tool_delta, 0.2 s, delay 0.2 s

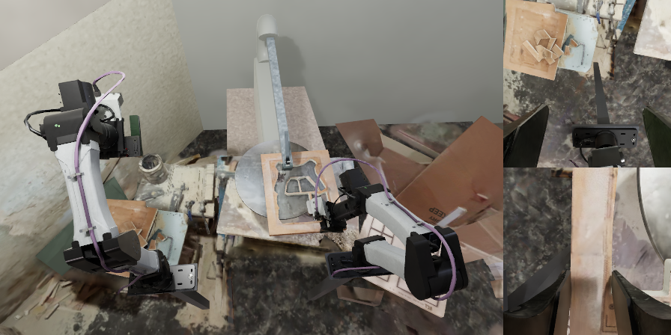R 220 965 316, -66 75 -9, -11 2 99, 36. L -344 677 419, -2 87 48, 100 -1 6, 87. Camera 993, -1 87 49, 100 1 0

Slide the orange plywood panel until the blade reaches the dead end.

R516487511499500502486 L500500500
